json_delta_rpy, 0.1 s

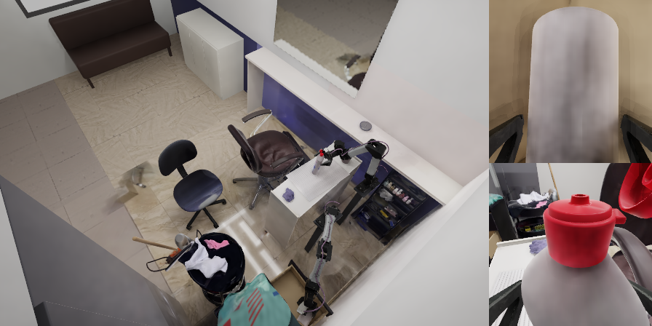R 343 14 449, 28 95 -16, 96 -28 2, 88. L -367 745 69, -49 37 -79, 87 23 -44, 89. Camera -263 1209 2139, 45 -35 -82, -61 -79 0

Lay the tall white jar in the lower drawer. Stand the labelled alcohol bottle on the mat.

{"right": {"position": {"x": -1.3, "y": -4.0, "z": 0.6}, "grip": 1.00}, "left": {"position": {"x": -0.8, "y": 0.8, "z": 4.8}, "grip": 1.00}}
